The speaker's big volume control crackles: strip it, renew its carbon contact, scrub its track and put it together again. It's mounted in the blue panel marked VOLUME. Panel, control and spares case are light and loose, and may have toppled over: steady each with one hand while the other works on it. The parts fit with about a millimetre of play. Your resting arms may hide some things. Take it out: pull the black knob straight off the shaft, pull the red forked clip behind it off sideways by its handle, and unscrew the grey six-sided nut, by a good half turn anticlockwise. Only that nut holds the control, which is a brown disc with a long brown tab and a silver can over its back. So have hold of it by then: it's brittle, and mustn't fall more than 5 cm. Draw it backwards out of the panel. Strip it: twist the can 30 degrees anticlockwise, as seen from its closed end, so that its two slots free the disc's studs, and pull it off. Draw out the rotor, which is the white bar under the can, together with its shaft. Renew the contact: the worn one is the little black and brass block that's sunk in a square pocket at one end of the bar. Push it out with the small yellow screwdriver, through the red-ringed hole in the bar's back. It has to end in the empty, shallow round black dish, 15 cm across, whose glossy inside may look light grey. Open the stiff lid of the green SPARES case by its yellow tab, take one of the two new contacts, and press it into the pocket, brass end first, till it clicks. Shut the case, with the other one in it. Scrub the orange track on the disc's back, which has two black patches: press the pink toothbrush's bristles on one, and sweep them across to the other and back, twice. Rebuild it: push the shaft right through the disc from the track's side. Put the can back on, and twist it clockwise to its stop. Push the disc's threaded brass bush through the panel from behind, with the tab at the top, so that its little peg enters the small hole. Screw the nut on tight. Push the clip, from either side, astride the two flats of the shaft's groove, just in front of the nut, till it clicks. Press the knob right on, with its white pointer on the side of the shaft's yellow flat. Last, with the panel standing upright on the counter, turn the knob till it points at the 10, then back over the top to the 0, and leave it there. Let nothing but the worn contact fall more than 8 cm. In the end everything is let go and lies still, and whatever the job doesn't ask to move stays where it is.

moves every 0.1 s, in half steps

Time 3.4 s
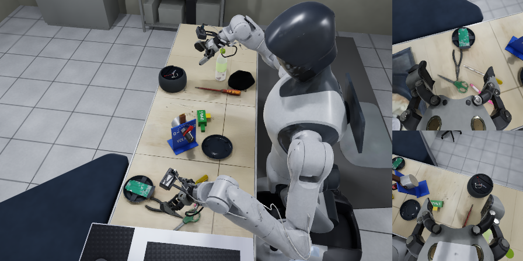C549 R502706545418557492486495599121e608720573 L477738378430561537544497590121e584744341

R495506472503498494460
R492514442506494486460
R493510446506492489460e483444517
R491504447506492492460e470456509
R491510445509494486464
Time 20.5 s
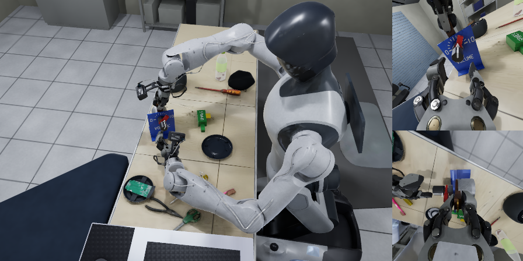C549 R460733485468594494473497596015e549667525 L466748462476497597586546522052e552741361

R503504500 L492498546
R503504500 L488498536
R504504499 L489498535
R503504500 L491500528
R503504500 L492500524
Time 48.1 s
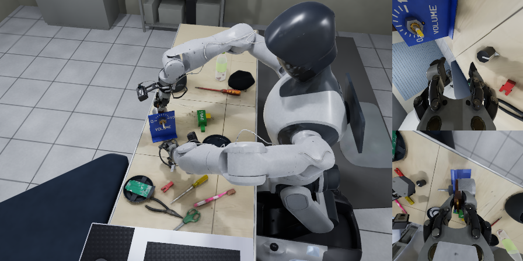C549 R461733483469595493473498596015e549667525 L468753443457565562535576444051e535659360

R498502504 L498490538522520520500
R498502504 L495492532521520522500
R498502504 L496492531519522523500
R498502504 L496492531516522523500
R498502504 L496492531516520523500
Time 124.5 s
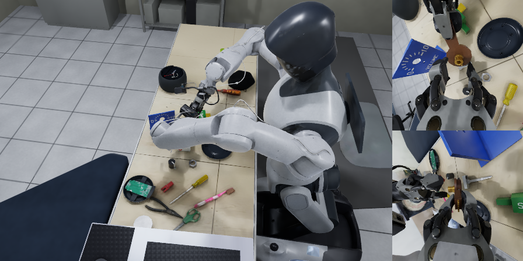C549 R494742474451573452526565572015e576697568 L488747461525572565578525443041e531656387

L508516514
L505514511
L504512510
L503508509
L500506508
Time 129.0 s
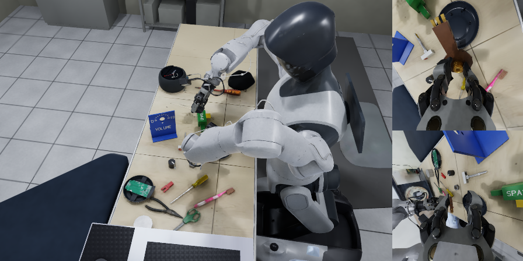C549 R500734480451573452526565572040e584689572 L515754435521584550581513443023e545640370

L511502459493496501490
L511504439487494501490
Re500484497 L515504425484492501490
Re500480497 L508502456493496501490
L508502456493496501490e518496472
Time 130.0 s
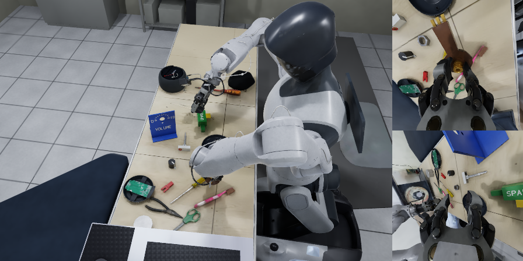C549 R500734480451573452526565571040e584686571 L519755407515593533585505448023e556636359

Re500482497 L509506428486494502490
L507502458490496501490
L505502456490494501490
L507506438489494503490
L508508424486492502490e526496478
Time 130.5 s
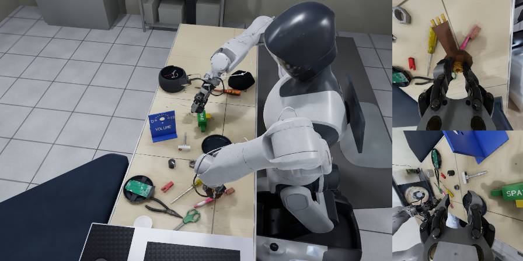C549 R500734480451573452526565572040e584684571 L520756391511597523587501451023e561634357

L505504456492494500490
L504502458493496501490
Re500484497 L504504441489494503490
Re500482497 L505506427484492504490
L505504456491496503490
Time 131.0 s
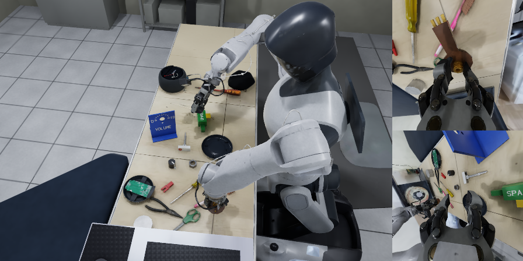C549 R500734480451573452526565572040e584682571 L520757377508599513590498455023e565633354

L504504455491496503490
L503504439489494503490
L503506425486492502490
L501504455491494503490
L500508456491494503490
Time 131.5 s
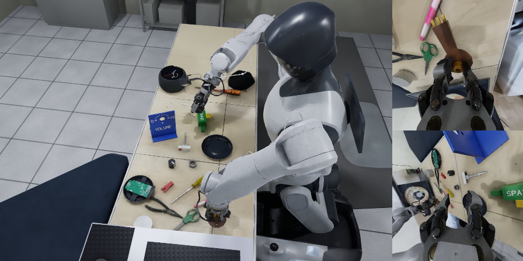C549 R500734480451573452526565572040e584682571 L521758364506600504591497460023e567632353

L501512443489494505490
Re500486497 L503512439487494504490
Re500486497 L505522462493496501490
L502532482
L505532487
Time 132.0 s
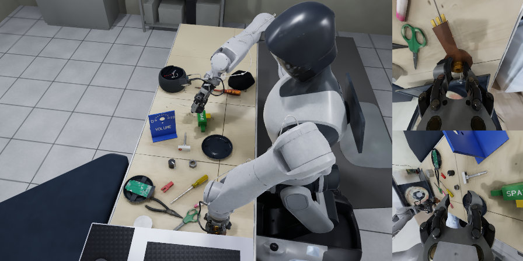C549 R500734480451573452526565572040e584680570 L521763354503600498593497462023e566634352

L504524490499498499490
L503520494
L503518500
L501516501
L501510501
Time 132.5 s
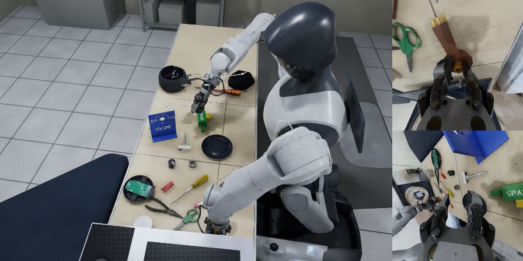C549 R500734480451573452526565572040e584680570 L521768353503600497593496463023e563636351

L501510501
L499512501
Re500488497 L501514501
Re500486497 L501510501
L501506501
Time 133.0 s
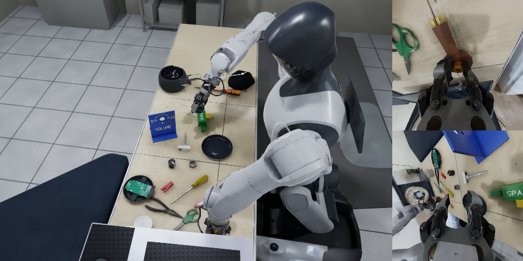C549 R500734480451573452526565572040e584679570 L521770353503600497593496463023e561638350

hold
L500502500501500501519
L500502500501500501519
L503502500500498500515
hold
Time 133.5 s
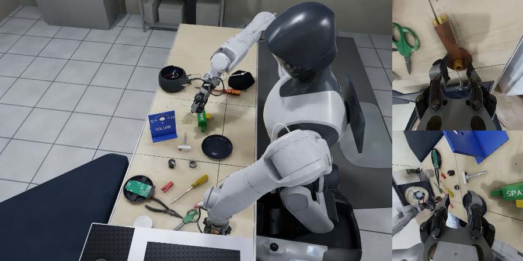C549 R500734480451573452526565572040e584678570 L520770353503600497593496463040e561638350

L504500502
L504500502
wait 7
R500500500524468522505 L500480500
R500500500544436544505 L500458500
R503500500550428549500 L497444500
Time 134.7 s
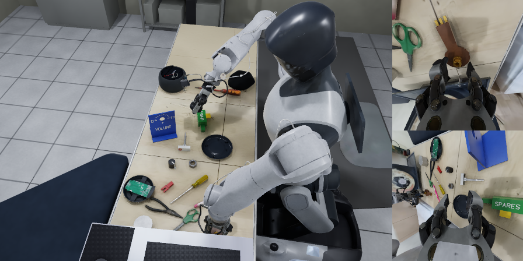C549 R500735480450572452489550586044e584676569 L521765353504600497593496464040e564635351

R500500503551428551500 L497442500
R500500503554428551500e500488497 L496466498
R501502504554428551500e499494499 L496490498
R503502500550428549500
R501502501553430549500
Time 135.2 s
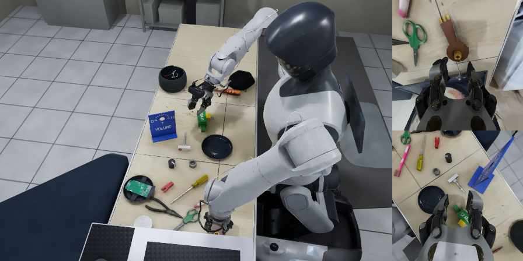C549 R501736481448570451423486563044e584672568 L521759353503600497593496464040e569632353

R504524504545456524500
R511546506537484501500e468488478
R513554507537490492500e458490473
R513554502536490491500
R510552502537488492500
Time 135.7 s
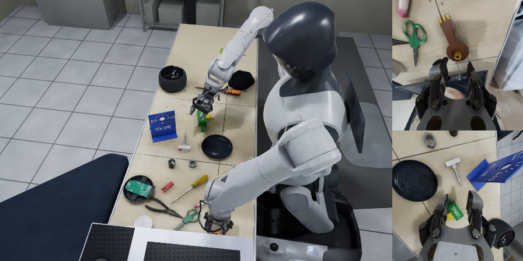C549 R504747483455584469414468539044e576667561 L521759353503600497593496464040e569632353

R513554505536488491500
R513550505534488490500
R511546506536488488500
R510540504536488488500
R511536503534486487500e453500448
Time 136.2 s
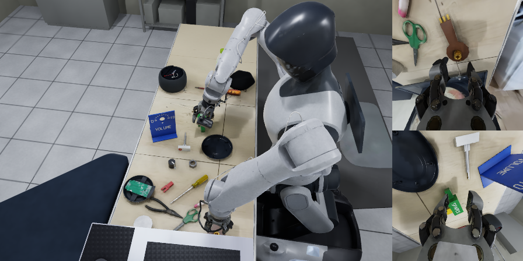C549 R507758485467594493407468519044e564663548 L521759353503600497593496464040e569632353

R513530505533486485500e456506448
R510524502532488484500
R504512499519492491500
R504508499519492491500
R508510506524490485500
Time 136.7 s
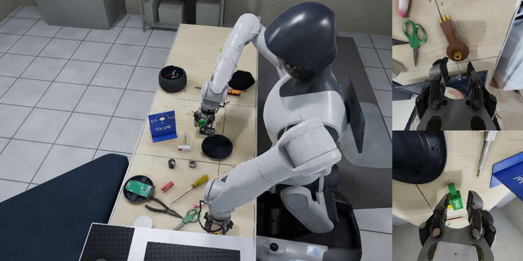C549 R510763487479597513403478503044e556663537 L521759353503600497593496464040e569632353

R503508500516492490500
R503508500516494490500
R507508504520492486500
R504508502519492488500
R506508503519492488500
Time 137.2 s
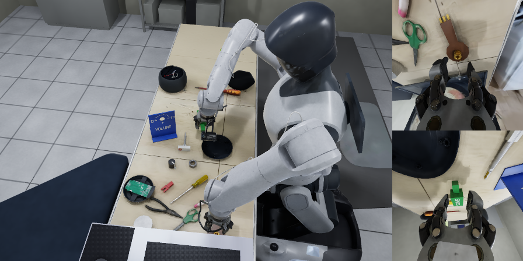C549 R512764488488595527401489493044e552663527 L521759353503600497593496464040e569632353

R507508504520492486500
R507508502519492488500
R503504500510496493500e497490462
Re501486477
R493496504
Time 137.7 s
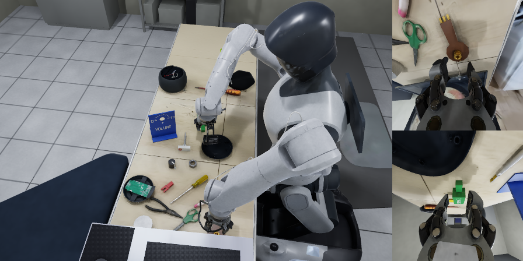C549 R514765488494593536401498488044e550663519 L521759353503600497593496464040e569632353

R496500501
hold
hold
R496516507
R493530513
R497532514
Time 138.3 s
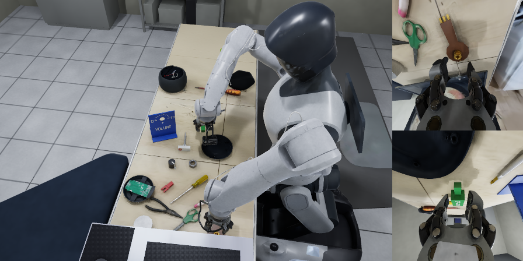C549 R513769489493593536401497488044e549664519 L521759353503600497593496464040e569632353

R497526511e496504487
R498522510e498498486
R497514508
R497512506501502501500
R498510504
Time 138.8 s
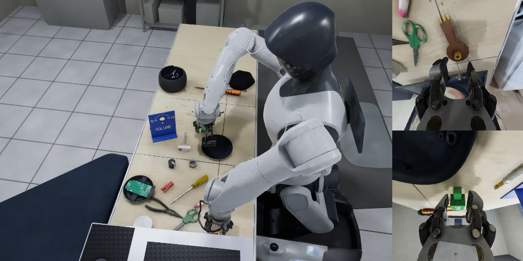C549 R513773491493593536401497489044e548665517 L521759353503600497593496464040e569632353

R498510504
R498510504
R498512504
R498510504
R498506504
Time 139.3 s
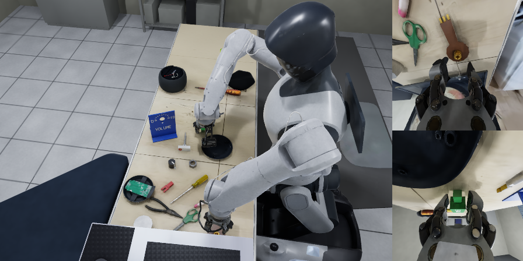C549 R513775492493593537401497489044e548667517 L521759353503600497593496464040e569632353

hold
R499500501500500500460
R499500501500500500460
R497500500500502500469
R497500500500502500480
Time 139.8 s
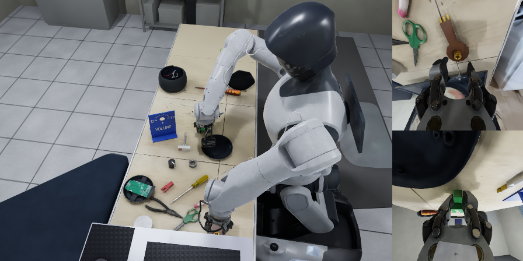C549 R512776492494593537401497489021e548667517 L521759353503600497593496464040e569632353

R499500501500500500480
R500500500500500500480
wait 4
R500480500 L499502531506504497509
R500460500 L499504559513508493509
R497460500 L499504557511508495506
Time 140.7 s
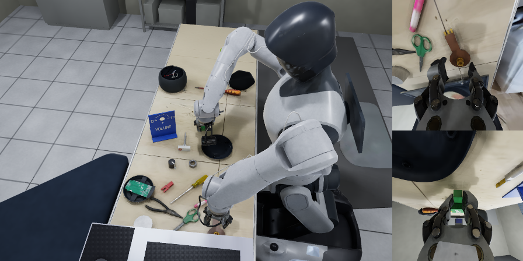C549 R513771492494593536401498490021e549664518 L521760360506600502592496460049e567632353

R497462500497502503490 L496504554510506496500
R500460497491504503490 L497504566514508495500
R499454496490504504490 L497504575516510493500
R499468499494502503490 L496504548510506496500
R500466494491504503490 L496502548510504496500
